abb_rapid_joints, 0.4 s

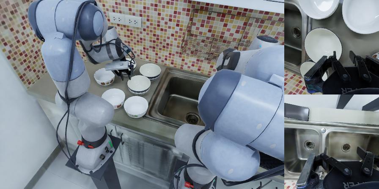R joints -2 -33 -12 -157 -8 125 -12, 337 -332 216, -1 0 -100, -9 100 0, 88. L joints -6 -4 14 -151 -22 148 11, 429 282 107, 6 -21 -98, -26 94 -22, 45. Camera -364 -148 903, 64 26 -73, 37 -93 -1
T_ROB_R: MoveAbsJ [-1.8,-32.8,-11.6,-157.4,-8.3,124.6,-11.7], vmax, fine, tool0;
T_ROB_R: g_MoveTo 87.9;
T_ROB_L: MoveAbsJ [-6.2,-4.0,14.2,-151.3,-22.0,148.0,11.4], vmax, fine, tool0;
T_ROB_L: g_MoveTo 45.0;

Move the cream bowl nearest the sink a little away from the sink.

T_ROB_R: MoveAbsJ [-2.6,-27.8,-20.2,-159.3,-16.2,127.8,-31.9], vmax, fine, tool0;
T_ROB_L: MoveAbsJ [-8.1,2.0,13.9,-151.0,-27.7,152.6,15.4], vmax, fine, tool0;
T_ROB_L: g_MoveTo 44.6;
